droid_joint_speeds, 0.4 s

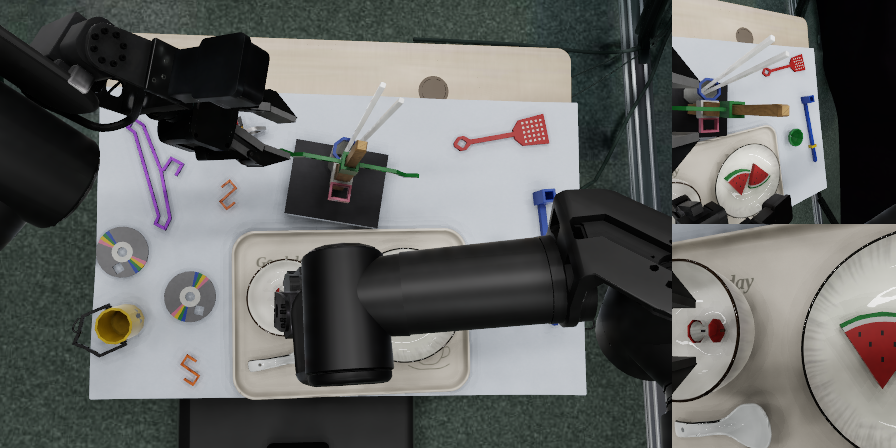R joints -65 -17 106 -105 109 -65 15, 233 15 82, 0 18 -98, -100 0 0, 37. L joints -42 37 -46 -107 8 40 -72, 424 35 306, -11 -69 -72, -99 14 1, 34. Camera 298 16 867, 6 -8 -100, 1 -100 8

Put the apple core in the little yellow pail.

[0.08, 0.11, 0.16, 0.28, 0.28, 0.25, -0.24, 0.64, 0.00, 0.00, 0.00, 0.00, 0.00, 0.00, 0.00, 0.68]
